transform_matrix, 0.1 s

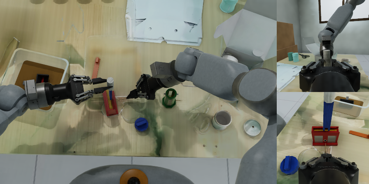R 483 28 26, -15 65 -75, 97 23 0, 1. L 472 84 195, 24 -97 -8, -97 -23 -3, 20. Camera 91 -19 1251, 32 1 -95, 3 -100 0
right matrix: -0.173 0.973 -0.151 0.483 0.725 0.230 0.650 0.028 0.667 0.003 -0.745 0.026; gripper: 0.001
left matrix: -0.014 -0.972 0.236 0.472 -0.089 -0.233 -0.968 0.084 0.996 -0.034 -0.083 0.195; gripper: 0.020

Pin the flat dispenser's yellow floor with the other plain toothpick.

right matrix: -0.172 0.973 -0.152 0.483 0.725 0.230 0.650 0.028 0.667 0.002 -0.745 0.027; gripper: 0.000
left matrix: 0.019 -0.971 0.238 0.467 -0.129 -0.239 -0.962 0.093 0.991 -0.012 -0.130 0.165; gripper: 0.000
